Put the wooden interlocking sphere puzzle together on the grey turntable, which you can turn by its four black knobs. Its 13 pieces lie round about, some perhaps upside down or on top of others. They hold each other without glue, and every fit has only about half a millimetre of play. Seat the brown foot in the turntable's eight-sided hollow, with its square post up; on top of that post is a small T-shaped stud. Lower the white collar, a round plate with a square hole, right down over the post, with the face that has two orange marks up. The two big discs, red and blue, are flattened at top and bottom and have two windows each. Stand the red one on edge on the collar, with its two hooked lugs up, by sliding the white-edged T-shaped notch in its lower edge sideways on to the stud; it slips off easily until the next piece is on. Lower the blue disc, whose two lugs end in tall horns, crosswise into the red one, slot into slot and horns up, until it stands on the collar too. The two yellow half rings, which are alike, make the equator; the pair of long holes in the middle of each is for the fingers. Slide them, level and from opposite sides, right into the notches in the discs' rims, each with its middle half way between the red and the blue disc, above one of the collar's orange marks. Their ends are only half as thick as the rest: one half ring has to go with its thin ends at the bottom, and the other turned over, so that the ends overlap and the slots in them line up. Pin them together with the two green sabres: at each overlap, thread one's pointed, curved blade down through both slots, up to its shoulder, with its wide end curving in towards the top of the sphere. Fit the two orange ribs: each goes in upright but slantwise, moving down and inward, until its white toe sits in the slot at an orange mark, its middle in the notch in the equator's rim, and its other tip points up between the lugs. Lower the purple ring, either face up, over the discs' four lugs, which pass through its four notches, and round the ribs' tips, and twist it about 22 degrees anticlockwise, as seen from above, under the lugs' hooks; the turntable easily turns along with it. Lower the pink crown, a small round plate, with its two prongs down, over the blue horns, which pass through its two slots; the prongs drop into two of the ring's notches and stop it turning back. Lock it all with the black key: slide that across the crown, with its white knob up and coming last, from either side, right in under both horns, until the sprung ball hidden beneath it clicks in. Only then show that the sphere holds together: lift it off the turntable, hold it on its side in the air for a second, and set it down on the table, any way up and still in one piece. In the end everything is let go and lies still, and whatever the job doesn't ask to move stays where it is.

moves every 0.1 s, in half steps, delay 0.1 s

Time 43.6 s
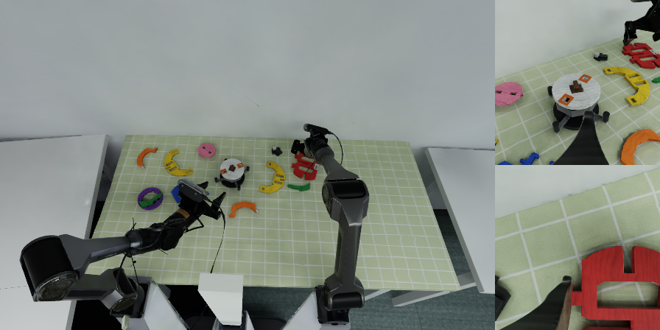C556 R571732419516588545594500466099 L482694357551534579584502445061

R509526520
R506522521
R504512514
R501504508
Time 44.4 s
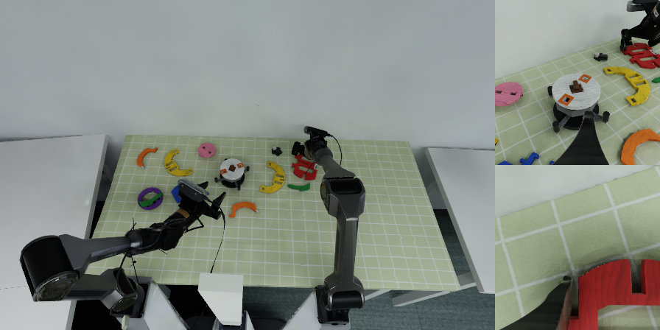C556 R572737422516588545594500466099 L482694357551534579584502445061

hold
hold
hold
R500500500500500500460
R500500500500500500460
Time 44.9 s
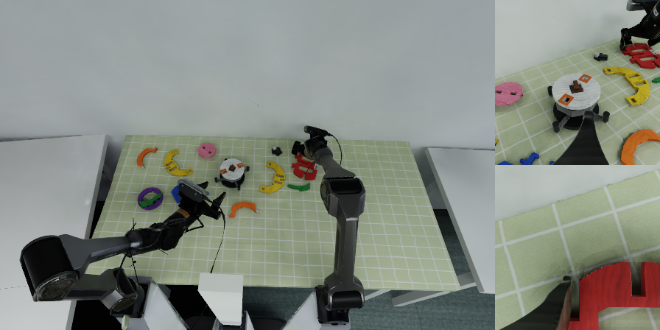C556 R572737422516588545594500466088 L482694357551534579584502445061

R500500500500500500460
R500500500500500500460
R500500500500500500460
hold
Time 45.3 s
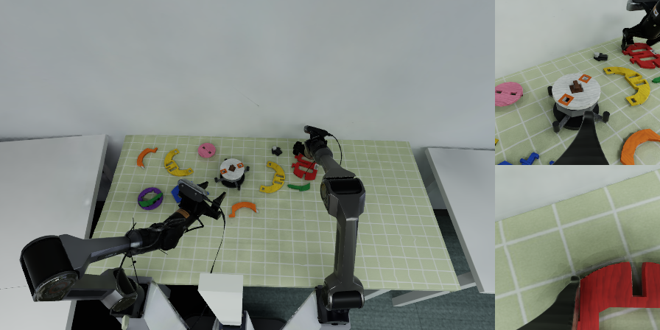C556 R572737422516588545594500466087 L482694357551534579584502445061

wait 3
R500486500 L506484515502498491463
R500472500 L510470526503496481463
R481444495509502508490 L517448545504494470479
R462420487519506518490 L520436561507492464500
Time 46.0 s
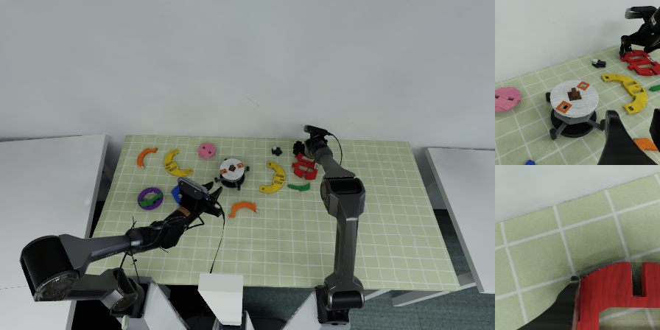C556 R572735422516587546594500466087 L484690360553529580584495446025

R424396476534508534490 L520436561505494465500
R394384472546510548490 L517442555506496468500
R371386468549508556490 L512460541505498475500
R363388465550506562490 L509472533503498481500
